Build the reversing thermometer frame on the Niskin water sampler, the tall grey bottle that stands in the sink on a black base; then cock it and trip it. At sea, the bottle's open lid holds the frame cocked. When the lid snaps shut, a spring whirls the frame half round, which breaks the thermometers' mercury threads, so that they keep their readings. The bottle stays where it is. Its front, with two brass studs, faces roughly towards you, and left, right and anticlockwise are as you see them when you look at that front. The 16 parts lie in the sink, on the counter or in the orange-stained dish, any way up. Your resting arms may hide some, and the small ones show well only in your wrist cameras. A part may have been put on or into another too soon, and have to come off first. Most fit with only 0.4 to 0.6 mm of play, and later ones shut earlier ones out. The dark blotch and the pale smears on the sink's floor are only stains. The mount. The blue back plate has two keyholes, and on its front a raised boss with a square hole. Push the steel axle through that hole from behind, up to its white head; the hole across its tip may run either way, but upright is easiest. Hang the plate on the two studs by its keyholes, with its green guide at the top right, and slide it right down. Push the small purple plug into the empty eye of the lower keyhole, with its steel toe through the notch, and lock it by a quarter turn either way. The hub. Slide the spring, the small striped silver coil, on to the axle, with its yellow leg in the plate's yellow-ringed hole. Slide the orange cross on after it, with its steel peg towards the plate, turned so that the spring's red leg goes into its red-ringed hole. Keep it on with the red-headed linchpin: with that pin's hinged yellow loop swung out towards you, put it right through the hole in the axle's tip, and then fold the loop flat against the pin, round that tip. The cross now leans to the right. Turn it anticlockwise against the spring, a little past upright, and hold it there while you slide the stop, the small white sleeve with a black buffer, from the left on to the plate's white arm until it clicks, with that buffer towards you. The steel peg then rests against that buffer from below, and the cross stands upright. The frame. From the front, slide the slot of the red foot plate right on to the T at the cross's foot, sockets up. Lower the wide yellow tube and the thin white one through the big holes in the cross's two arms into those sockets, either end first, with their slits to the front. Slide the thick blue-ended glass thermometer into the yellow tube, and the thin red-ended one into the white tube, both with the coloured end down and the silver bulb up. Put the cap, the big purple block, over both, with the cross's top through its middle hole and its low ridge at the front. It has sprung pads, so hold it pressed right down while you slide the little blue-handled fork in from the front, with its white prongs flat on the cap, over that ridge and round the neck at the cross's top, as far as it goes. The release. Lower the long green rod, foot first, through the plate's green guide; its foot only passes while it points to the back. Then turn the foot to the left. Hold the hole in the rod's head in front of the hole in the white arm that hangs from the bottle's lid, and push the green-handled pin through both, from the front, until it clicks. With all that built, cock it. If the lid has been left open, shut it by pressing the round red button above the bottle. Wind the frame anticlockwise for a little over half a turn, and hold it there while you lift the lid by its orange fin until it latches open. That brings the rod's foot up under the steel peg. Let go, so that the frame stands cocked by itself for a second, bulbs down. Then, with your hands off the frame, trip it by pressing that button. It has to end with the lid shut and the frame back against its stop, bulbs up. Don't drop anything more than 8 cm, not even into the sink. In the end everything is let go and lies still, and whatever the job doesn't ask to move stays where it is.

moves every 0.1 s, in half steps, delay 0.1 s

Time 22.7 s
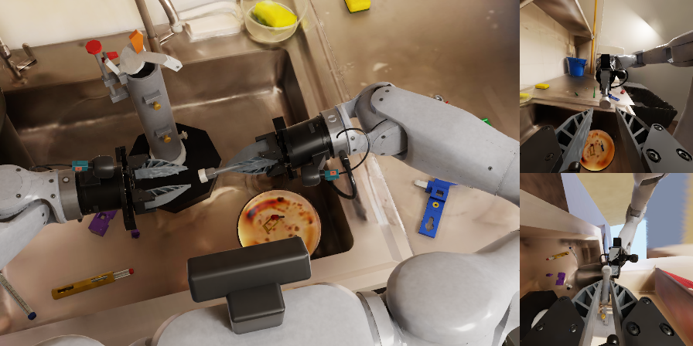C564 R488690344405514474483402511010e610663316 L473692340596512525526485405033e384653259

L512502501
L510502501
L510502501500502502500
L510502501
L510502501
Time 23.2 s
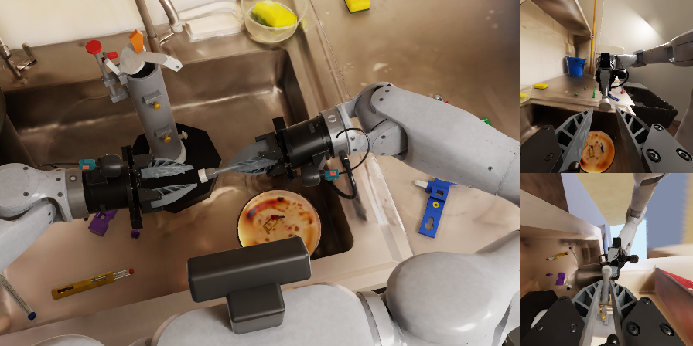C564 R488690344405514474483402511010e610663316 L476692341596513524526485405033e384653260

L506500501
L506500501
L508502501
L510502501
L510502501
